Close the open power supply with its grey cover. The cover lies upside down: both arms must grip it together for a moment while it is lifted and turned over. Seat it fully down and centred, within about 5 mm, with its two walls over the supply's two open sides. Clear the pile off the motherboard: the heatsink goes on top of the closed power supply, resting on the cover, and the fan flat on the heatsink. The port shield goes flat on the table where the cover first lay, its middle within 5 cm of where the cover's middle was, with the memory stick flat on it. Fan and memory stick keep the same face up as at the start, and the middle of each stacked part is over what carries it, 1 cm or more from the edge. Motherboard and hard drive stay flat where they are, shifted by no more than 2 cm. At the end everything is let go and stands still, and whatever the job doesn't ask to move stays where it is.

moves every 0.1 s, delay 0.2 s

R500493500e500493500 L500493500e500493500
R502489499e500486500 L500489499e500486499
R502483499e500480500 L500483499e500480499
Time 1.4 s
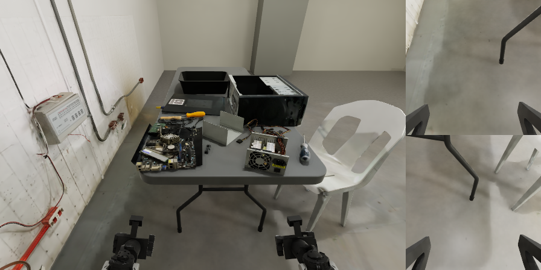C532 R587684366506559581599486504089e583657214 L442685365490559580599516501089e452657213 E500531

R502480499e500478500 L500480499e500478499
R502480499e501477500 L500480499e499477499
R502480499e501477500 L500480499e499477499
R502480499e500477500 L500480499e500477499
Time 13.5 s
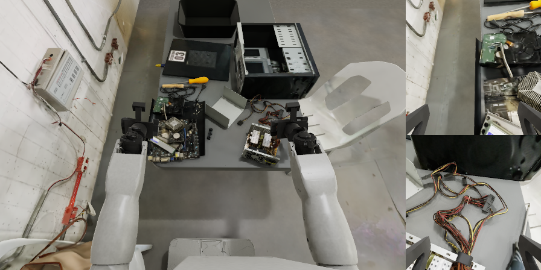C561 R586675362506559581599486503089e580648209 L441675362491559580599516500089e450648210 E500562

B520501501
B520502501
B519502500
B519502500
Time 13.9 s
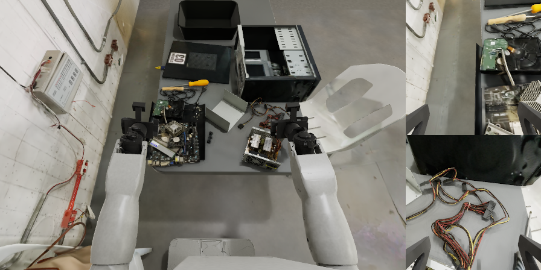C563 R580675364505559581599486504089e576648211 L435675362490559580599516501089e445648210 E500562

B515502501
B510501501
B505501500
hold
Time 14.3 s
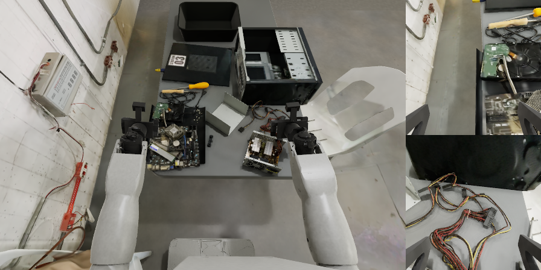C562 R584678364507559581599486502089e578651211 L439678365491559580599516500089e447651212 E500562

hold
hold
L505499500499503501500
L509499501498506503500
L520498503495514507495
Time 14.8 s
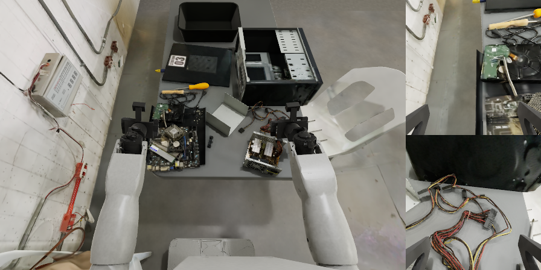C562 R584675357506559581599486503089e579648205 L439675357491559580599516500089e447648205 E500562

L524496505494520510495
L526493508494524513492
L525492509493526515495
L527492510492527515492
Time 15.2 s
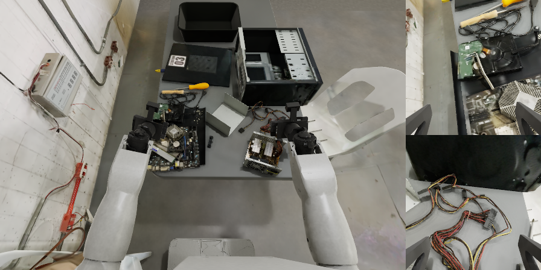C562 R584675357506559581599486503089e579648205 L451676357504565576595522476083e438646208 E500562

L530492511492529515495
L530491512492529516493
L528489514493529517495e463467558
L531489514492530517492e472466563
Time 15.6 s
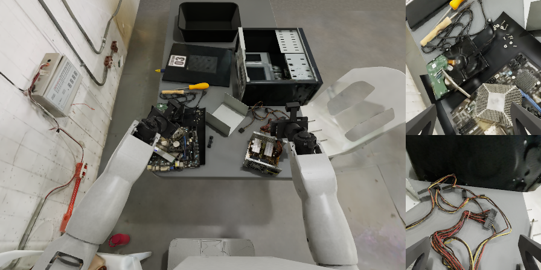C562 R584675357506559581599486503089e579648205 L466676358519574565574532441074e420639221 E500562

L536490514491532517495e480463567
L540490514490535518493e488461573
L544490514490538520495e497459578
L547490515489541521492e507456583
